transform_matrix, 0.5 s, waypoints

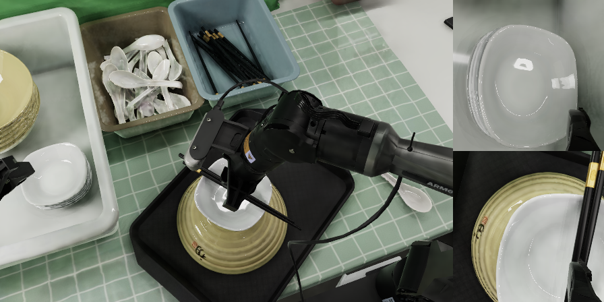R 235 -63 174, 20 23 -95, 78 -63 1, 27. L 356 271 162, 53 -46 -72, 3 -83 56, 20. Camera 7 21 749, 43 -14 -89, -31 -95 0
right matrix: 0.594 0.779 0.202 0.235 0.744 -0.627 0.232 -0.063 0.308 0.013 -0.951 0.174; gripper: 0.027
left matrix: 0.849 0.035 0.527 0.356 0.319 -0.830 -0.458 0.271 0.421 0.557 -0.716 0.162; gripper: 0.020

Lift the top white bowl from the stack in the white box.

right matrix: 0.233 0.935 0.267 0.220 0.908 -0.308 0.283 -0.071 0.347 0.176 -0.921 0.196; gripper: 0.028
left matrix: 0.842 0.041 0.537 0.385 0.330 -0.827 -0.454 0.314 0.426 0.560 -0.711 0.103
